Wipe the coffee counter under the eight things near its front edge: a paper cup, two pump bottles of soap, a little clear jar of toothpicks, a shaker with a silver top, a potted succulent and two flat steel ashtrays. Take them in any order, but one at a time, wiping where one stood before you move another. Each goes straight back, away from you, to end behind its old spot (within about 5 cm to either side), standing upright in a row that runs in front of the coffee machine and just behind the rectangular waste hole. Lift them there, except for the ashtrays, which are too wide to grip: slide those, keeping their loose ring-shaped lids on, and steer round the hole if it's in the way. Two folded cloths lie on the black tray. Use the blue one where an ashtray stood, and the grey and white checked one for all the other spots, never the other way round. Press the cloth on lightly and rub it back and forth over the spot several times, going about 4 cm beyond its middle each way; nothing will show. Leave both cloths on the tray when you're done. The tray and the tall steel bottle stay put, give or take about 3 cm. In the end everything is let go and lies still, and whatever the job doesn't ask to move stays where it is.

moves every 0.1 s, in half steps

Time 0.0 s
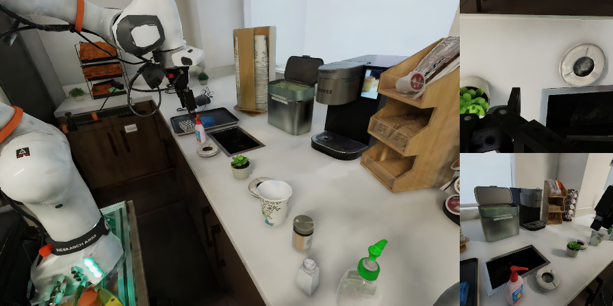C530 R456566432504598520459483590088e368475338

R497506527504486497500
R493514554509470492500
R492520581512458490500
R488526595514452489500
R489528599514450487500
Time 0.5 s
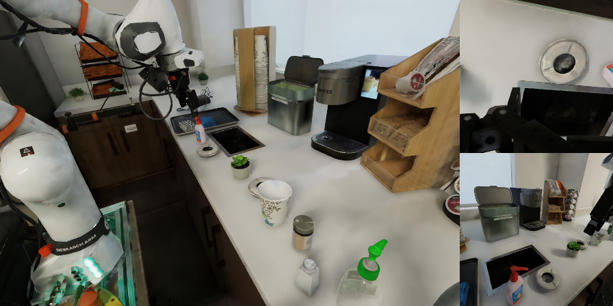C530 R455568441506596526442482579088e373473340

R491526601514448487500
R493522601514448485500
R494518603516448485500
R496516604516450485500
R496516604515450483500
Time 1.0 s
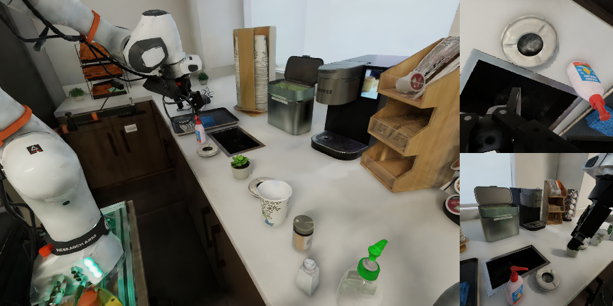C530 R452573457507593535418485556088e382471346

R498516604515450483500
R500518604515450481500
R504512579510464488500
R505510572510468488500
R506506566510470488500
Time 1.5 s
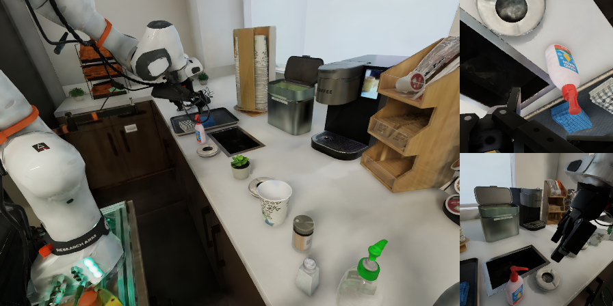C530 R451576470506591541407490535088e389471353

R503504564510470488500
R503502552508478490500
R504500548506480491500
R506500544507482493500
R505498542507482493500
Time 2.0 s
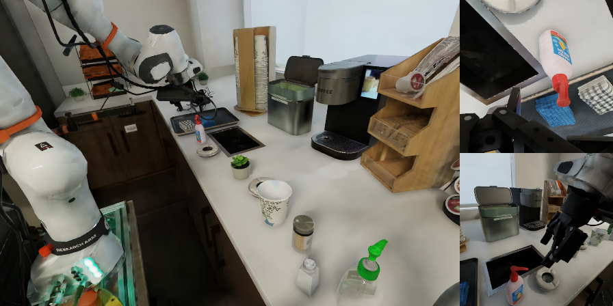C530 R450578477505589545402496520088e393471358

R505498540507484493500
R507498537507486493500
R505498538507486495500
R504498536507486495500
R506496532507490495500
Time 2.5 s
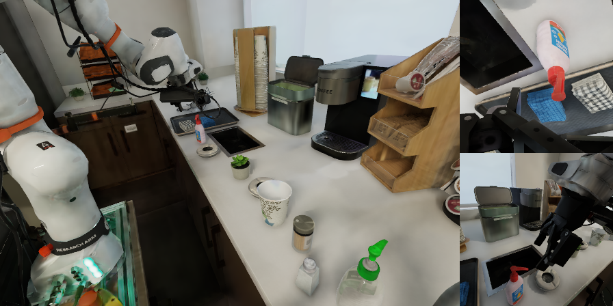C530 R450579481505588548401499512088e395471361

R506496525505492495500
R506494521504496497500
R507494517
R507492517
R507492515
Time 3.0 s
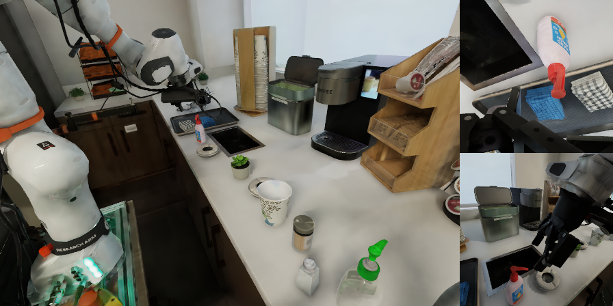C530 R450579483505587548401500510088e396472362

R506494513
R504496509
R501500506
hold
hold
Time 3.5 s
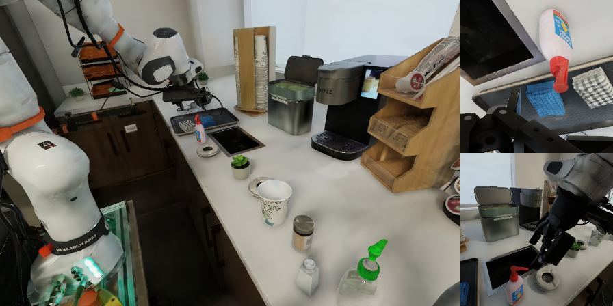C530 R451578484505587549400500510088e397472363

hold
hold
hold
R502518512500500500472
R502536524500500500472
R504556536500500500474
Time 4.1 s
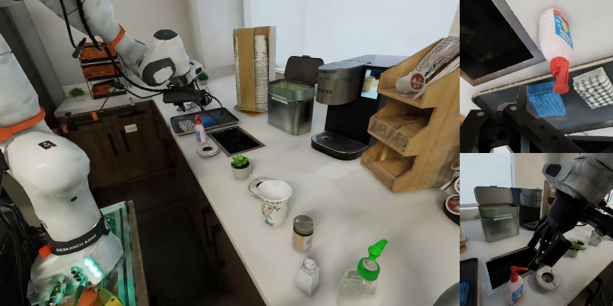C530 R451580485505587550400500510072e398472365

R506568546500500500484
R505554538500500500493
R505548538
R502540536
R502534534
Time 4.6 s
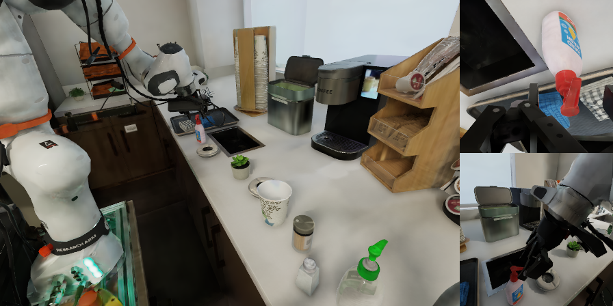C530 R452590491505587549401500510060e403475374

R499524529
R500522524
R500518522
R500516520
R498516521
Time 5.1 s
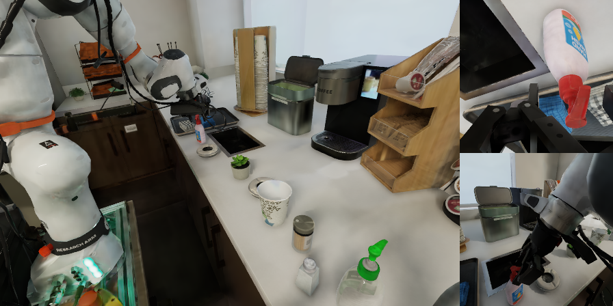C530 R452595494505587549401500510060e405477379

R497516519
R497516519
R497516519
R498510514
R498506513
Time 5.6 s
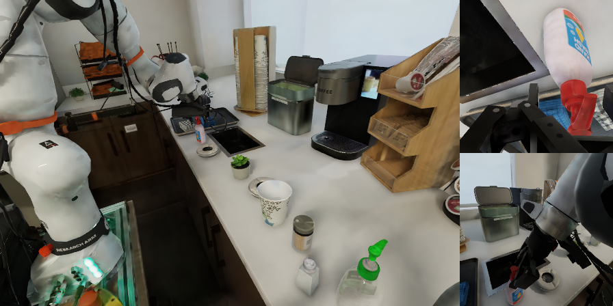C530 R452598496505587549400500510060e407479381

R497500509
R497498507
R497496505
R495496505
R497498505
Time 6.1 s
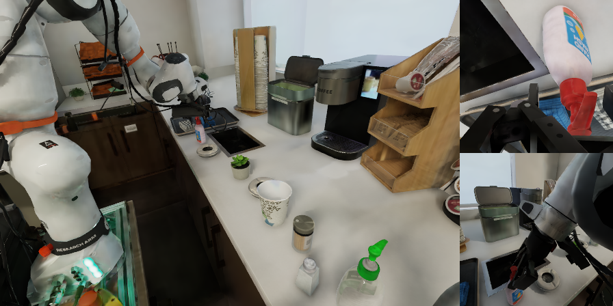C530 R452598497505587549400500510060e407479382

hold
hold
R504500497
R504500497
hold
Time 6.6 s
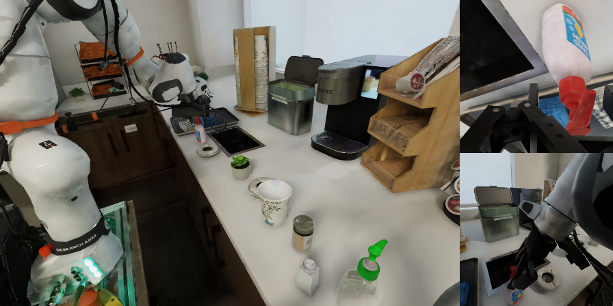C530 R452598497505587550400500510060e407479382

hold
hold
hold
R500500500500498500460
R500500500500498500460
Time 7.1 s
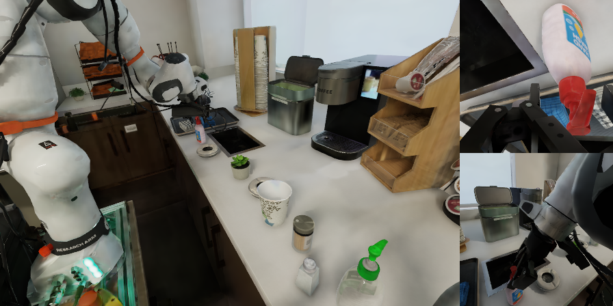C530 R452598497505587550400500510053e407479382

R500500500500500500460
R500500500500500500460
R500500500500500500461
R500500500500500500471
R500500500500500500477
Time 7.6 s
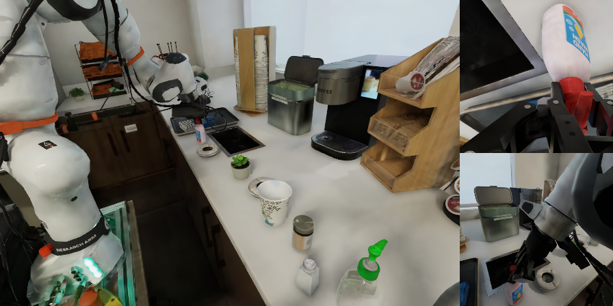C530 R452598497505587550400500510023e407479382

R500500500500500500478
R500500500500500500478
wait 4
R502472502
R507444503500502500490
R531436513500512500490
R552434517498522502490
R569450522498528502490
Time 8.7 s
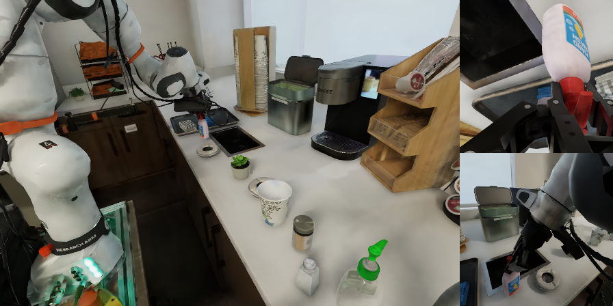C530 R458591500508586550401501515023e408479381

R576468527498532502490
R581482532498536502490
R584494540496536503490
R585500546496536503490
R588500547496536501490
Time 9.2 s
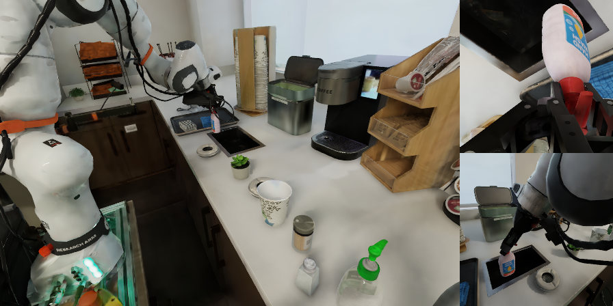C530 R473589504518586547406500535023e410482386

R590500549498538500490
R592498549498538500490
R592496549498538500490
R592494549498538498490
R594494548498538498490
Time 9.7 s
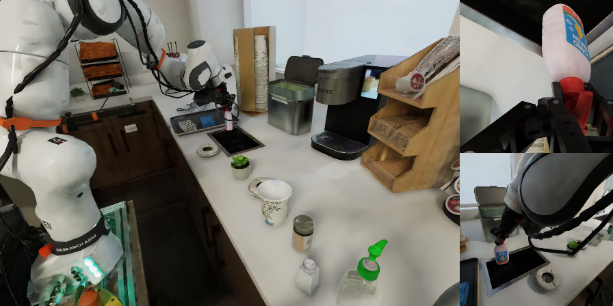C530 R488589510526586543415499553023e413488395

R594494550498538498490
R596494550498538498490
R598492550495538497490
R600492549495538497490
R600490549497538496490
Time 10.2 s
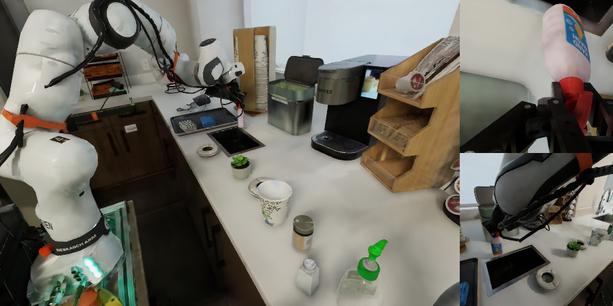C530 R505590518534587536430498572023e417498406

R598492550497538494490
R591496545497536494490
R576496539497530494490
R560506532497524494490
R547512524497518494490
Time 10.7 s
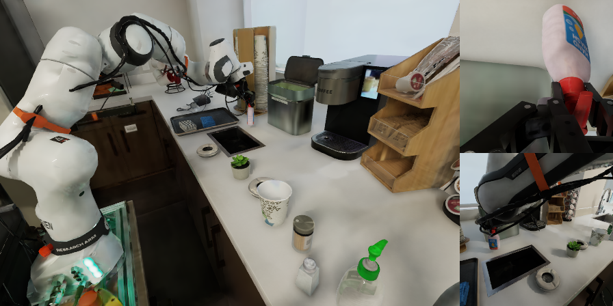C530 R517592524539587529443498582023e421511414

R539514515497516494490
R534510508497514494490
R527504503497510494490
R523502502497508496490
R518500499497508496490
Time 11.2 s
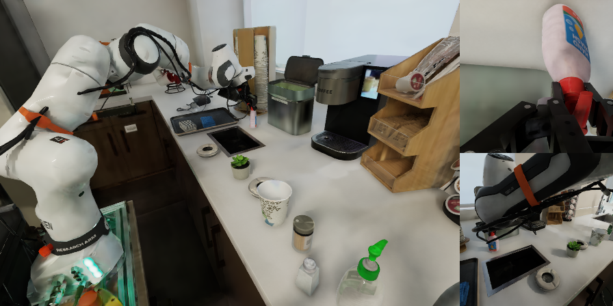C530 R520597526540587528445499584023e423517417

R516500497497508496490
R516502497497508496490
R513500496497508496490
R513500494497506496490
R513500494497506496490
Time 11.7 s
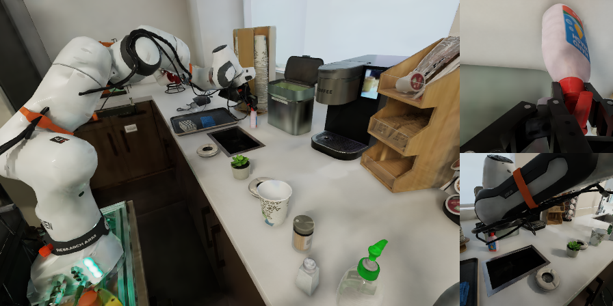C530 R520597527541587528446499584023e423518417

R513500494497506496490
R513500494497506496490
R513500494497506496490
R511500494497506496490
R509500494
R507500495
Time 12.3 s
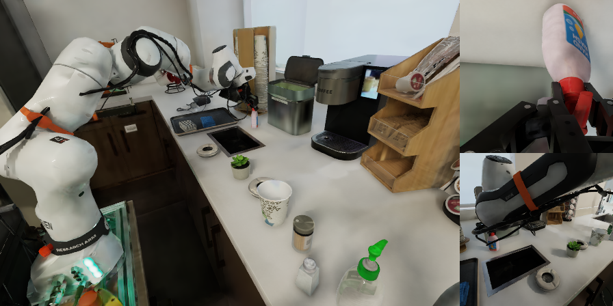C530 R522597526543586527447500585023e423518417

R503500495
R499500496
hold
hold
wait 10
R498500498500500502540
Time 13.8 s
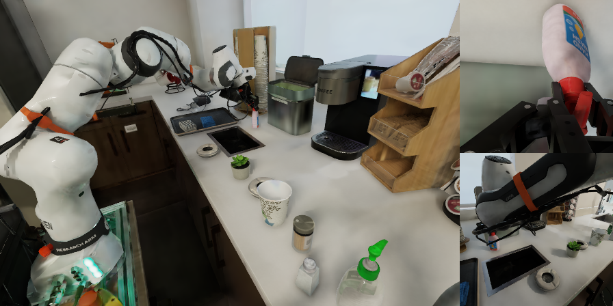C530 R522597526543586526448500586023e423518417

R498500498500500502540
R484474491500500502540
R473446486500500500540
R454426482500494502540
R437416475497488505539
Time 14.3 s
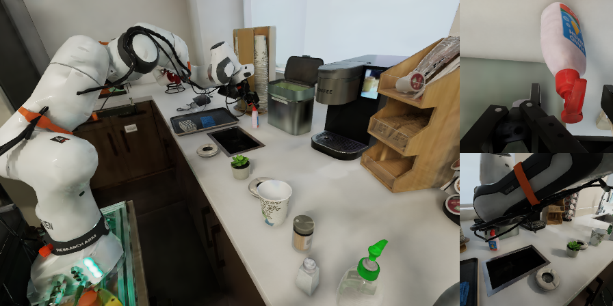C530 R521594526543587525448501585057e422516417

R417430476493474507531
R405450478492460510522
R396474486490450512513
R393488491492446514500
R395494494494444513500
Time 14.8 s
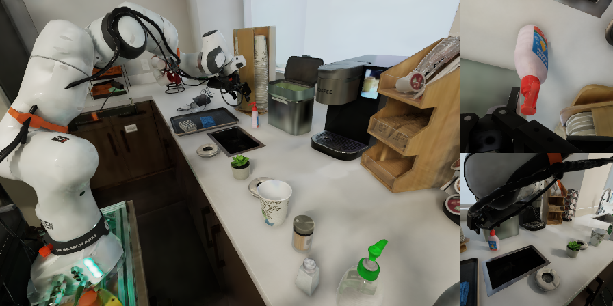C530 R504586525533590528430503571088e418504410

R398494498496442513500
R400492499498442513500
R401488501500440514500
R401486501504440513500
R401484503506442511500
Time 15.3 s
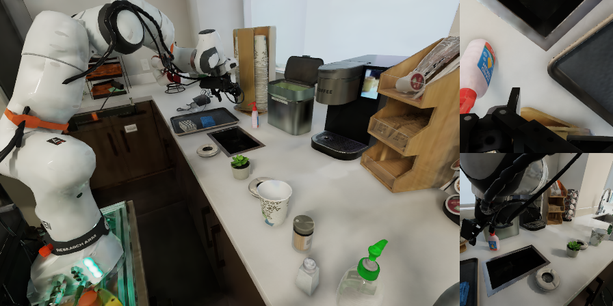C530 R487586526516593533409500542088e418499405

R403484501510442510500
R401486501510442510500
R403486501512442508500
R405484503514444508500
R407486502517444507500
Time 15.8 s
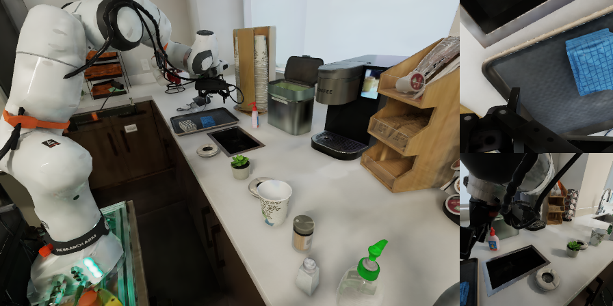C530 R470587528498592538401494508088e419495401

R407490502519444507500
R411498502521446504500
R413506501523446504500
R415516503525448502500
R419524504527450501500
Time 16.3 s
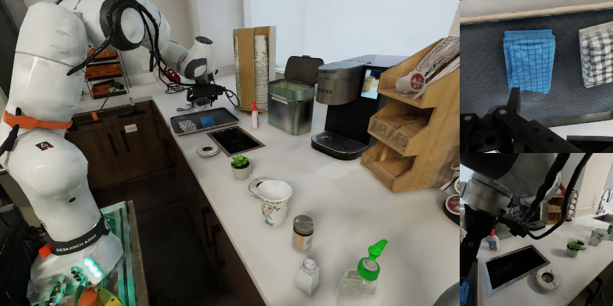C530 R453590529481589542403490476088e420494399

R432530508528456499500
R445532510528462499500
R460532513526470497500
R480520514520482498500
R489514516518486499500
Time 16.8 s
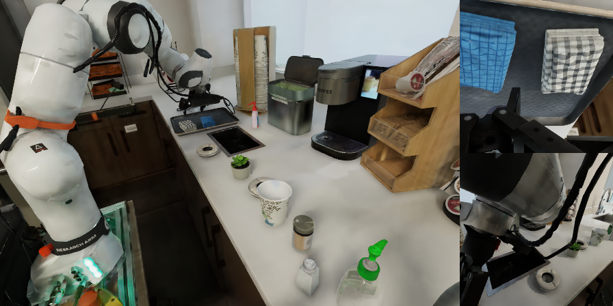C530 R440597528469584544413493452088e423495398

R491508518518488499500
R493508517518490499500
R495508517518492499500
R497508517518494497500
R497506517516494497500
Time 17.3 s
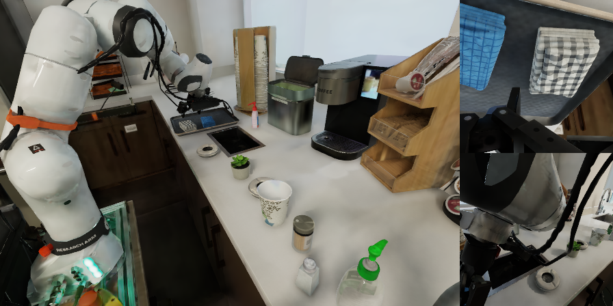C530 R437600528464582545417495444088e425496399

R497504517516494497500
R497504517516494499500
R503500516514498500500
R509498515512502500500
R513494514512504498500
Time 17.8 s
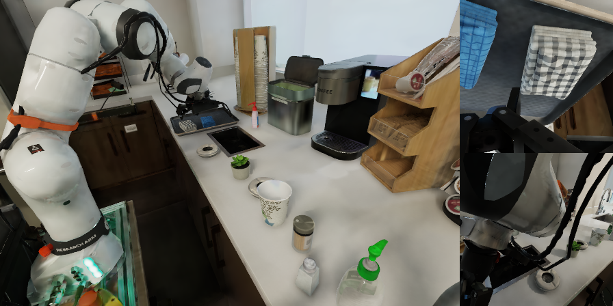C530 R434602529462581545420496440088e426497399

R515492516512504498500
R513490516512504498500
R513492514510504498500
R512494510508504499500
R507498507
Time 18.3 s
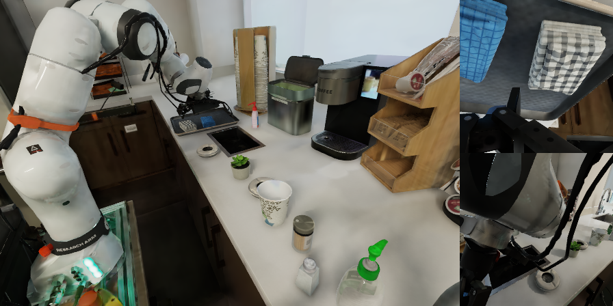C530 R435601530463579549419499441088e426497399

R505500503
hold
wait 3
R488520512
R476540525
R469556534
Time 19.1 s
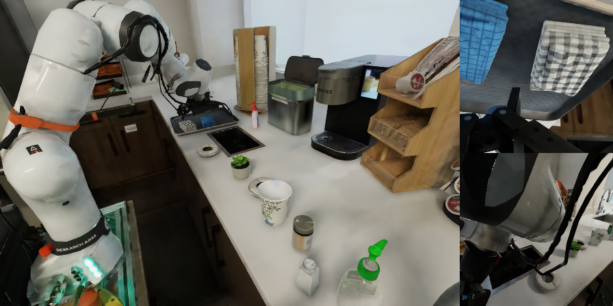C530 R435602531464579550419500441088e427498399

R466562538
R473554541500498500500
R484534535
R494524534
R497520531
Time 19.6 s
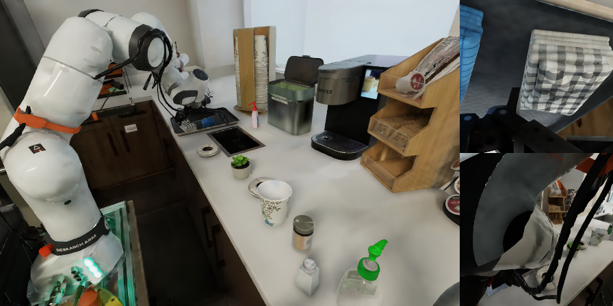C530 R429612535462578549419499441088e428504405

R497518529
R495518529
R495518527
R496520525
R496520525
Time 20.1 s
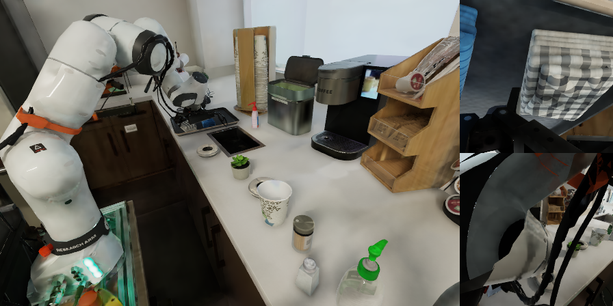C530 R427615537462578550419498441088e428506407

R498518523
R502514520
R503508518499496494500
R505506515499496494500
R507504515499498494500
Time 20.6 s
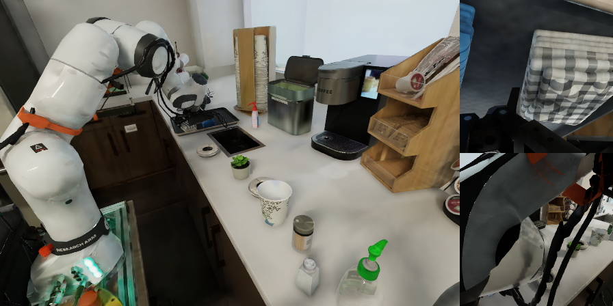C530 R427616538462578550420499440088e428508408

R506504511
R503504508
R501504504
R500502500
hold
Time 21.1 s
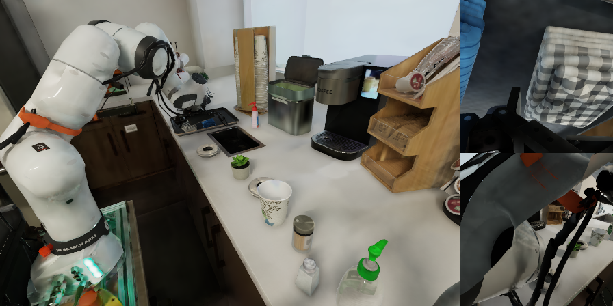C530 R427617540464579550420501440088e427509409

R501498496
R499498496
R499498496
R497498496
R499498496
R499498496
R499498496
R499498496
R499498496
R500498498
R500496498
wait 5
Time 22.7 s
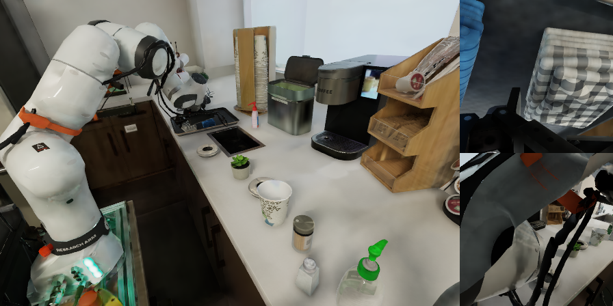C530 R427617540464579549420500441088e427509409

R500498498500498500460
R500498498500498500460
R500500498500500500460
R500500500500500500460
R498500500500500500460
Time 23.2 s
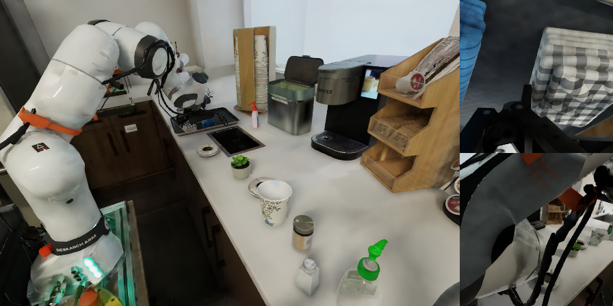C530 R427617540463579549420500440070e427509409

R498500500500500500460
R498500500500500500460
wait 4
R500472498
R501444494
R513434471500502500490
R524436449500504500490
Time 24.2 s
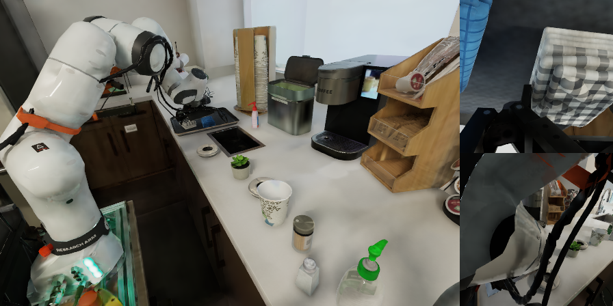C530 R428611540463579550420501440070e427506407

R533458421500506500490
R538480402498508502490
R538494394498508502490
R538500394500508500490
R536500396502508500490
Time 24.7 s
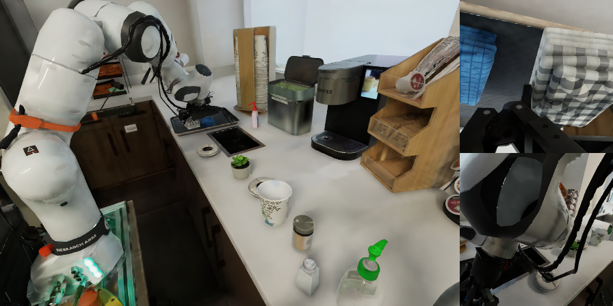C530 R435607527464579550418498444070e429498398

R535496398504508497490
R535494400503508495490
R538494402503508495490
R539496402503508495490
R540498404503510495490
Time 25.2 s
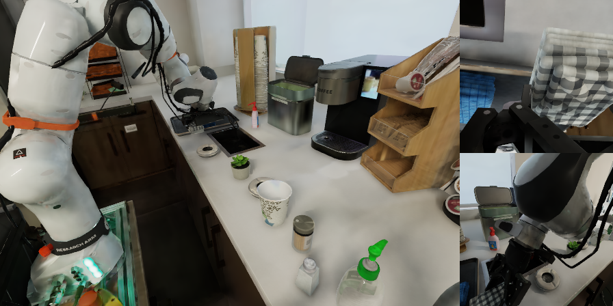C530 R443607508466579551415497447070e429491388

R534522417503508495490
R526544430503506495490
R515568457505504495490
R506584479505504495490
R508572525505502495490
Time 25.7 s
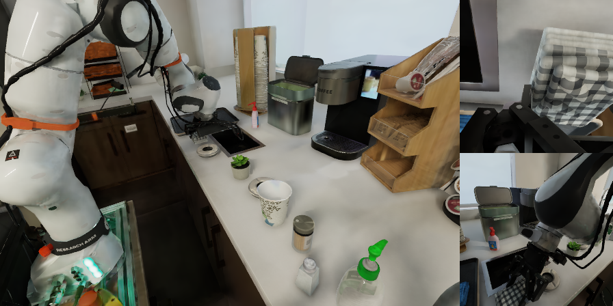C530 R447616497468580551414498450070e431490384

R513558565506502497490
R517536572506502497490
R524522581506502497490
R528522578
R523514549
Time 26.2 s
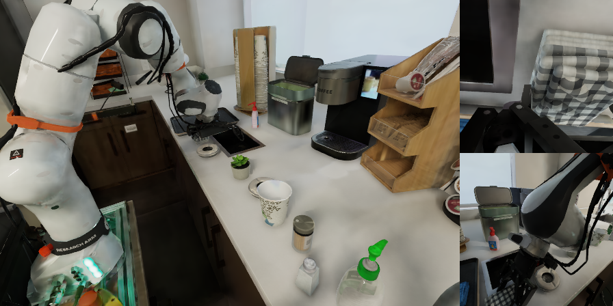C530 R448619506468579553414499449070e434495389

R514506522
R504506477
R498508443
R493506426
R489506404
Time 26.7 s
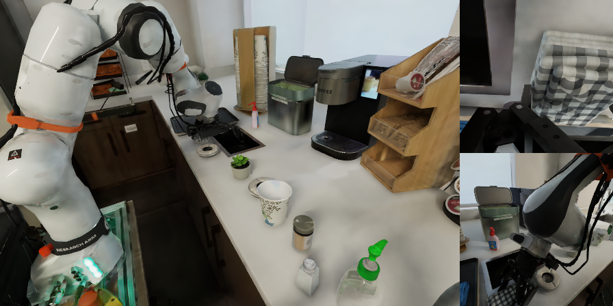C530 R447619504467578553414498450070e435495388

R485506393
R486506395499502494490
R485506401499502492490
R486504411499502492490
R494514452501502492490
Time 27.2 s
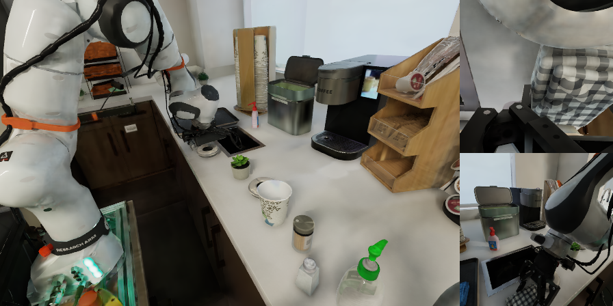C530 R444619489467578553413497450070e432489380

R505522491501502494490
R515522538501502494490
R520522570
R523522585
R528522601
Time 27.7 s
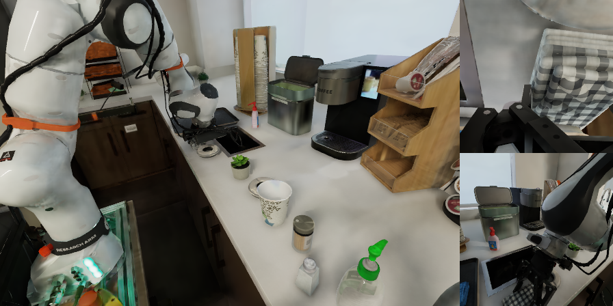C530 R445619493468579553414499449070e432490382

R531524608
R535524604
R533524596
R530524588
R520514545
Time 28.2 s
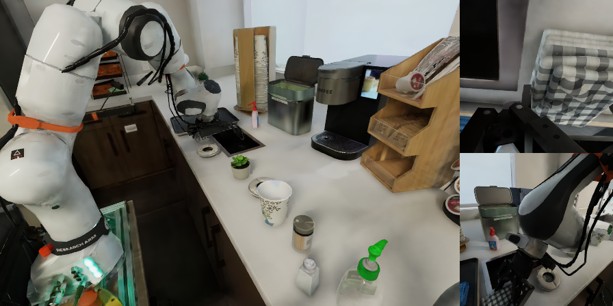C530 R448619508469579553414500450070e435496390

R511506506
R501506461
R494506430
R491506414
R486506397
